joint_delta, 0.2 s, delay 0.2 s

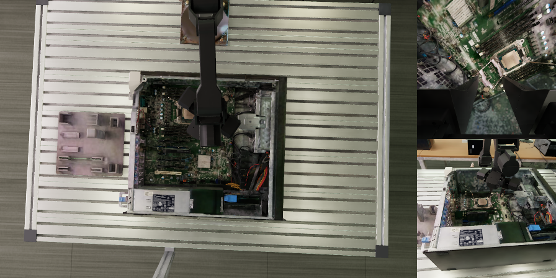R joints -1 104 83 -69 0 37, 333 -8 107, 0 0 -100, -62 -79 0, 44. Camera 467 -20 1399, -5 0 -100, 6 100 0

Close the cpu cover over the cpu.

R540492485505504395501
